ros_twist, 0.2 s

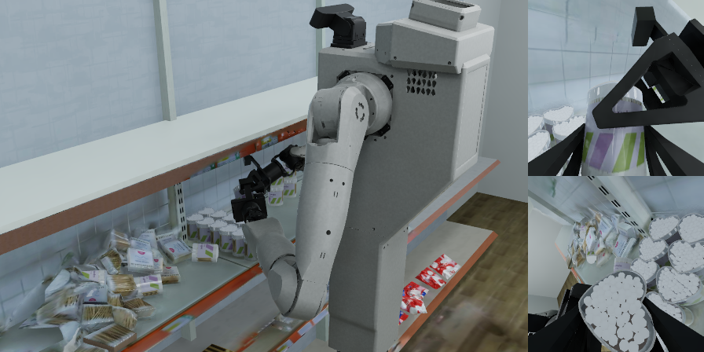R 459 -8 170, 37 83 -43, 44 -56 -70, 50. L 446 -4 156, 73 -68 0, -68 -72 14, 58. Camera -678 1473 913, 54 -77 -34, -81 -58 0

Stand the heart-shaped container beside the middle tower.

right_twist: {linear: {x: -0.006, y: 0.000, z: 0.003}, angular: {x: 0.03, y: 0.01, z: 0.00}}
right_gripper: {position: 0.044}
left_twist: {linear: {x: 0.001, y: 0.001, z: -0.003}, angular: {x: 0.00, y: -0.01, z: -0.01}}
left_gripper: {position: 0.056}
